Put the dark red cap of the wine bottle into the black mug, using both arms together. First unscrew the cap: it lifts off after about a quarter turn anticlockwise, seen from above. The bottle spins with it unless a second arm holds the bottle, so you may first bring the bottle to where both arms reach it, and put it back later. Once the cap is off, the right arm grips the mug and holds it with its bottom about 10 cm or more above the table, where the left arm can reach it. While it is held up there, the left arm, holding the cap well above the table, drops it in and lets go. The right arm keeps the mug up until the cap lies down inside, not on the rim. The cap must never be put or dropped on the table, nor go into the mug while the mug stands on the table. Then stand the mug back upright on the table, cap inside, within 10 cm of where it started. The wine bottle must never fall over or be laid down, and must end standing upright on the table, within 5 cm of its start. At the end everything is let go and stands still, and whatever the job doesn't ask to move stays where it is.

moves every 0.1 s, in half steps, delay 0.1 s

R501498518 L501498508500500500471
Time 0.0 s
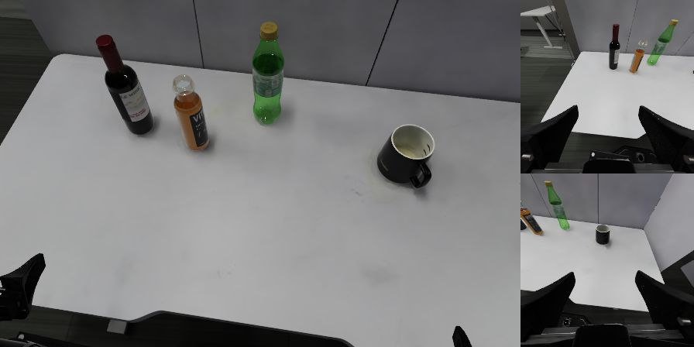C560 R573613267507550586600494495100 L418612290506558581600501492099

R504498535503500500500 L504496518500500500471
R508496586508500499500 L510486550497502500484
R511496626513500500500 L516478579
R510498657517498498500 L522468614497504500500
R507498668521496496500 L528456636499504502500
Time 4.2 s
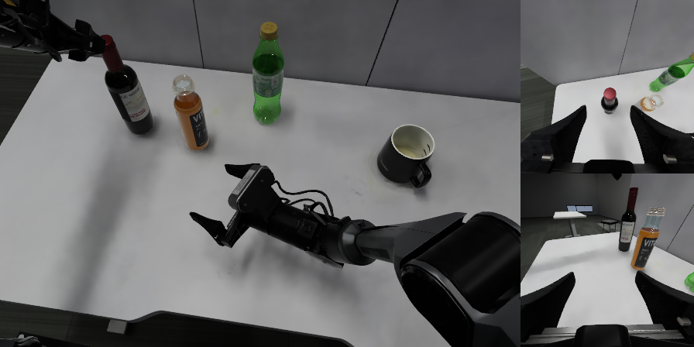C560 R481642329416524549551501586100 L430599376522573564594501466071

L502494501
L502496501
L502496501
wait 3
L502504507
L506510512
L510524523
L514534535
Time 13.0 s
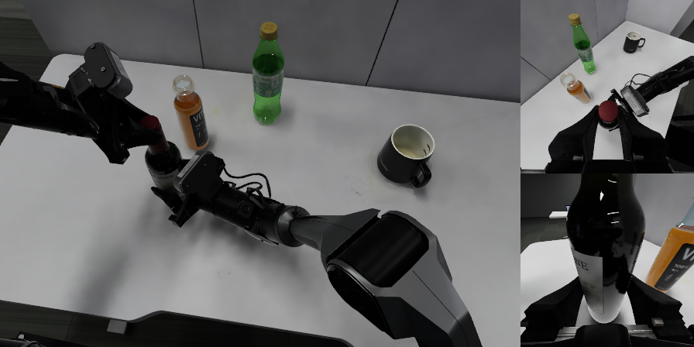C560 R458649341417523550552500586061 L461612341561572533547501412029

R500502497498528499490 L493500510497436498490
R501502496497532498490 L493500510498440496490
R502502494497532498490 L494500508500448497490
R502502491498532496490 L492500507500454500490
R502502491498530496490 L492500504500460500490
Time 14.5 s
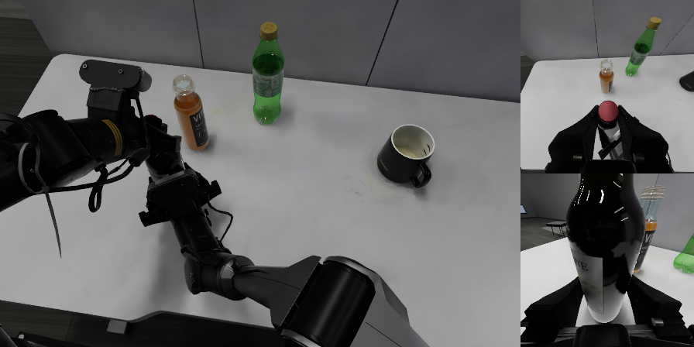C560 R459649342458523588590501543061 L460612340515573567598499479029

R494498491 L486466509502454507490
R494500491 L486446509502470507490
R494500491 L487428510505484506490
R494500491 L489436512506494505490
R495498494 L492458504504498505490
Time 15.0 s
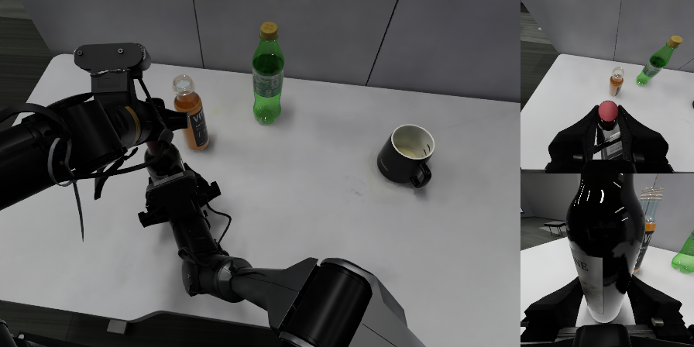C560 R459649342459523588591500542061 L460604341498573569600501502029

R495498494 L492476501
R495500494 L492484501
R495500494 L493488502
R495500494 L493488502
R495500494 L493488502
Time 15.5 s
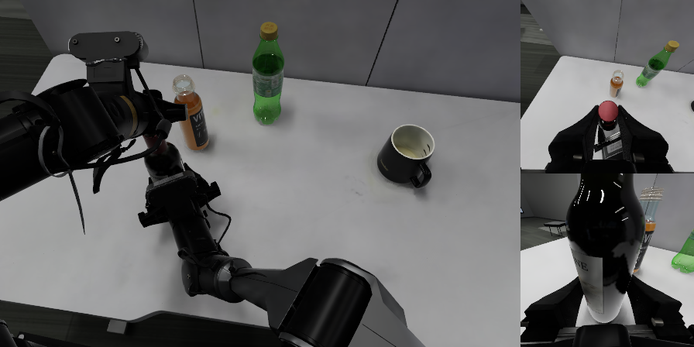C560 R459649342459522588591500542061 L460602341497573569600501502029

R495500494 L493488502
R495500494 L493488502
R496500495 L495488504
R498500496 L496490502
L496492502
L498494503
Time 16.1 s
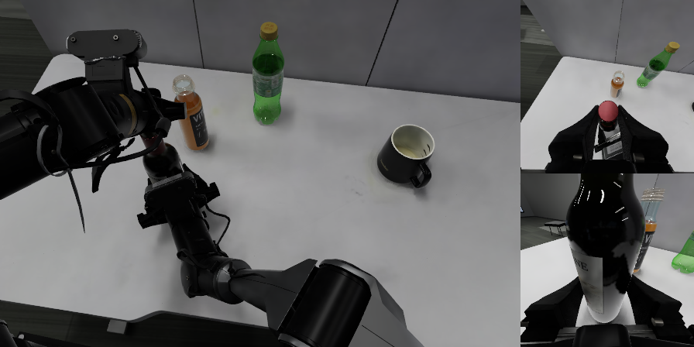C560 R459649342459522588591499542061 L459601341496573569600502503029

L498494503
L498494503
L496496502
L496496502
L497496500
L497498500
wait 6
R500500500498500499539
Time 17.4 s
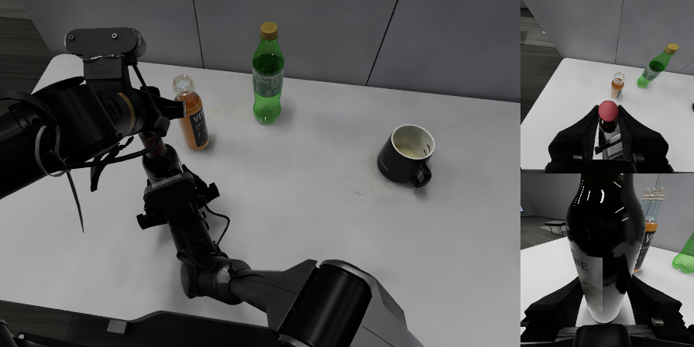C560 R459649341458523588590499543061 L459600342496572570600503503029

R500500500498500499539
R502500501500500500532
R507498508502502501512
R509496512
R509496512
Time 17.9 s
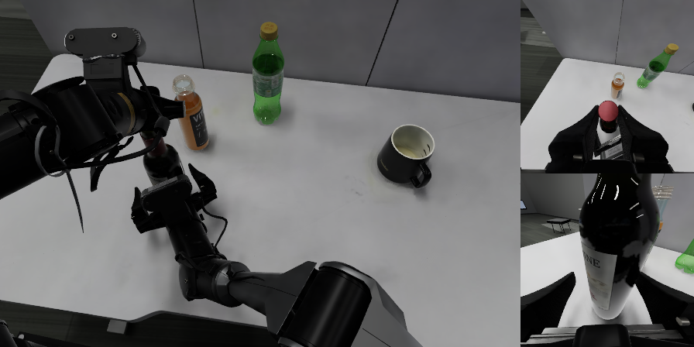C560 R457650340457524587589498545098 L459600342496572570600503503029

R509496512
R518488496500504503500
R526482479499504502500
R544466441494504501500 L507500500500504500490
R559452411492506501500 L514500501500508500490
R597452427492510501500 L542498501502526501490
R627460457493512502500 L566494502503542500490
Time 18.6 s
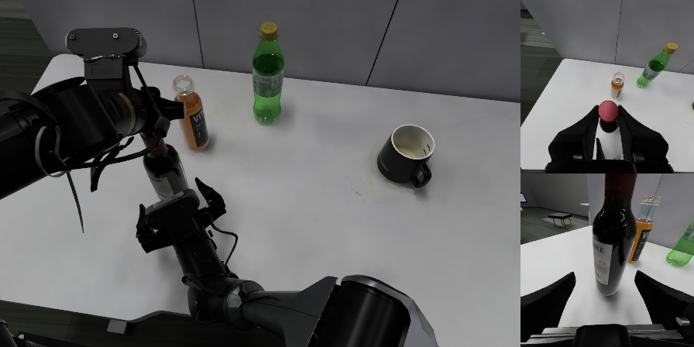C560 R464645327456530585588497547098 L459600342497572570600504501029

R653474499495516504500 L596492502505558496490
R665482526495518504500 L610492503505566494490
R666484539498518503500 L618490503505570494490
R665484540498516503500 L619490504505570494490
R661486538498514503500 L610488507506564492490
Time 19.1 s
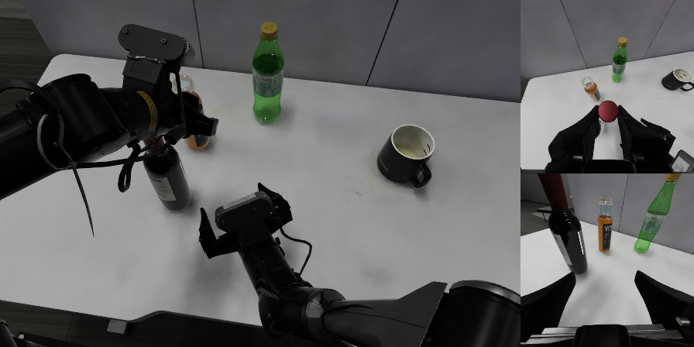C560 R494641325463536586591497540098 L477600341525571566592504460029

R661488535498514503500 L601488508506560492490
R660492532496512502500 L593488509504556491490
R659494531495512504500 L588488509504552491490
R659494531495512504500 L588488509506552489490
R660494530495512504500 L590486510506552489490
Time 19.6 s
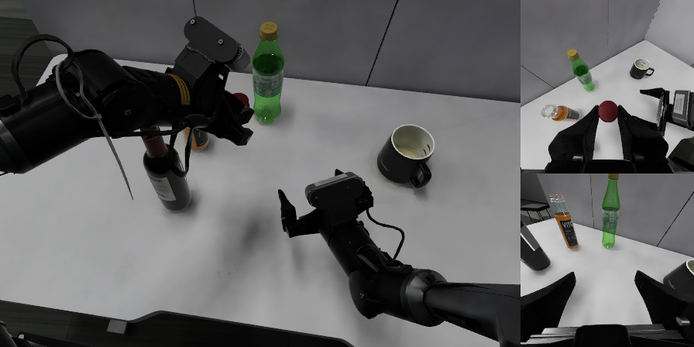C560 R527639331470539587594498533098 L496600341552570549567503426029

R657494527496512502500 L594486511504556488490
R655494526494510501500 L598488509503560490490
R651496525493510502500 L601492505500564490490
R648494526495510504500 L600494503500566490490
R631488528498510503500 L592496501500560490490
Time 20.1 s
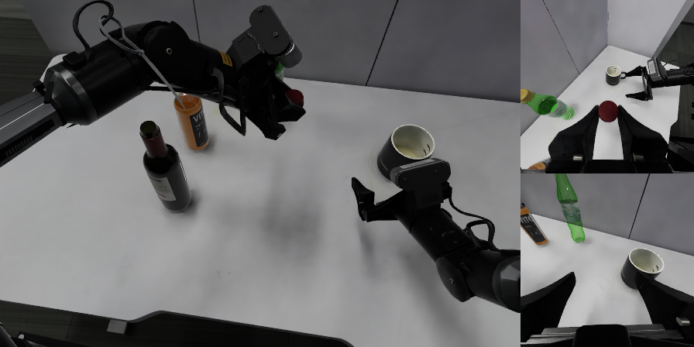C560 R559639336477543587596499526098 L516600342571566523529502404029

R615488526500508503500 L582496501499554492490
R582492521499506504500 L560496500499540492490
R555498516499506504500 L544496501498530493490
R530500513499504504500 L526494502496518495490
R520500510499504504500 L515492504496510495490
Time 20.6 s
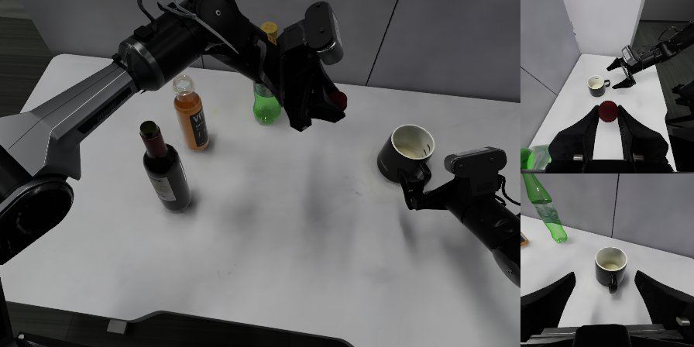C560 R576637339480544587597499524098 L530601342577564498497501400029

R516500509501504506500 L506492505496504495490
R516500509501506506500 L504492505496500495490
R516500509501506506500 L502492507496500495490
R513500510501506506500 L502492507496500495490
R513500510501506506500 L501492508
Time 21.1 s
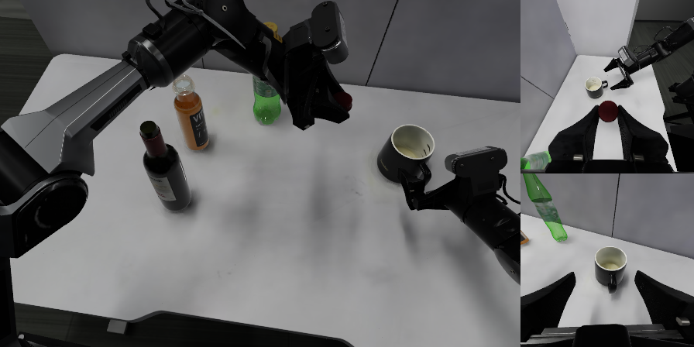C560 R576637339479545587597498524098 L532601342577564495494500400029

R513498510501506506500 L502492507
R514498511501506506500 L501492508
R514498511501506506500 L501492508
R514498511502506504500 L501492508
R513498510502504504500 L502492507
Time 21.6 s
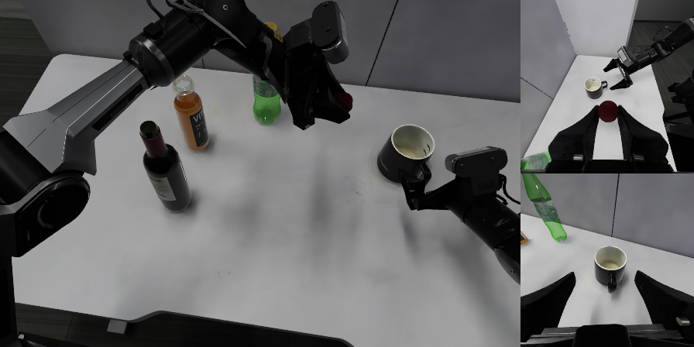C560 R577637339479545587597498524098 L532601342577564495493500400029

R513498510502504504500 L501492506
R513498510502506507500 L501492506
R513498510502506507500 L501492508499498494490
R513498510502504507500 L501494508
R513498510502504507500 L500494507498498496490
R513498510502504507500 L501494508496496495490
R512496511504504505500 L501492508496496495490
R512496511504504505500 L501492508496496495490
R512496511504504505500 L500492507496496495490
R510496510504504505500 L498494509496496495490
R510496510504504505500 L500494510498496496490
R510496510504504505500 L500492510498496496490
R510496510504504505500 L501492508498496493490
R510496510504504505500 L500492510498496493490
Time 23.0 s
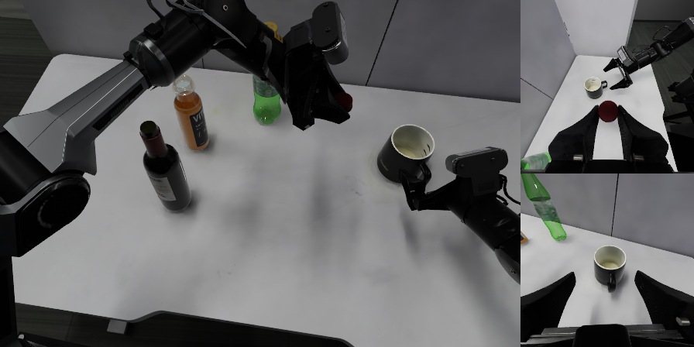C560 R577638339479545587597499524098 L532601342577564494493500400029

R510494510502504504500 L500492510498496496490
R510494507 L500488510499496494490
R506496505 L500488510499496494490
R503500502 L500488510499496494490
L500488510499496494490
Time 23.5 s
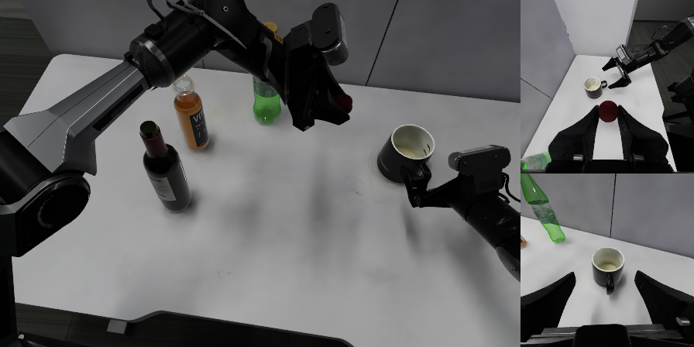C560 R578637340480544587597499523098 L532602342577564494493499400030

L500488510499496494490
R504502508 L499488512499496494490
R505502514 L501490508
R505508526497502500500 L500490507
R504512538494502501500 L501492506
R503520547492502501500 L502492504
R499524549490502500500 L502492504
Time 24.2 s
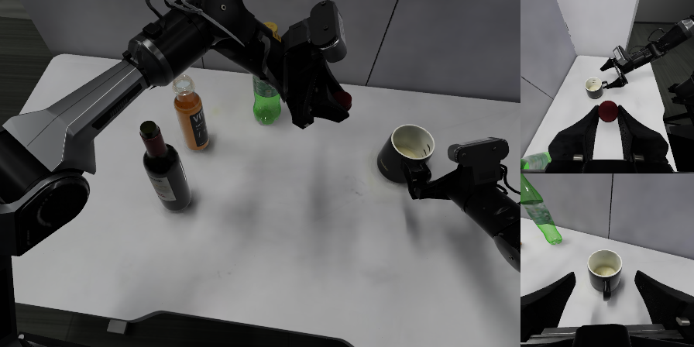C560 R579638345481545587598499522098 L532601342577563495494499400030

R494530548490500500500 L502492504
R490532547491500498500 L502492504
R489532544491500498500 L502492504
R491530543491502498500 L502492504
R494524535491502498500 L502494504
